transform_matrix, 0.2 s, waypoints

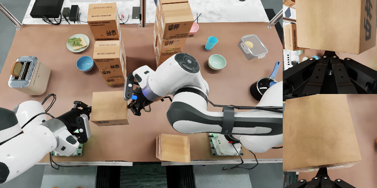R 77 73 411, -9 50 -86, 99 -3 -12, 0. L 68 244 421, 60 -28 -74, -78 -3 -62, 1. Camera -96 15 1025, 36 1 -93, 0 -100 -1
right matrix: 0.089 0.992 -0.088 0.077 0.866 -0.033 0.500 0.073 0.493 -0.121 -0.862 0.411; gripper: 0.000
left matrix: -0.153 -0.782 0.604 0.068 -0.958 -0.032 -0.284 0.244 0.242 -0.622 -0.745 0.421; gripper: 0.001

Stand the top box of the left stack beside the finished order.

right matrix: 0.086 0.994 -0.069 0.066 0.854 -0.038 0.519 0.077 0.513 -0.103 -0.852 0.401
left matrix: -0.150 -0.788 0.597 0.054 -0.949 -0.054 -0.310 0.236 0.276 -0.614 -0.740 0.403; gripper: 0.000
